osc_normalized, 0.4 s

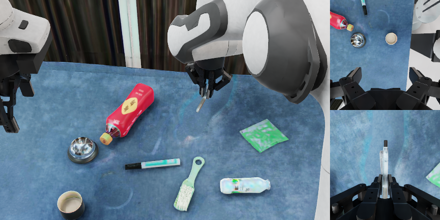R 637 -101 92, -1 0 -100, -36 -93 1, 10. L 330 260 314, -1 0 -100, -100 -3 1, 85. Camera -114 -40 815, 68 5 -73, 7 -100 0

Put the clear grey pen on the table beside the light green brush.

[-0.213, 0.086, 0.009, 0.000, 0.000, 0.000, 1.00, 0.000, 0.000, 0.000, 0.000, 0.000, 0.000, -1.00]
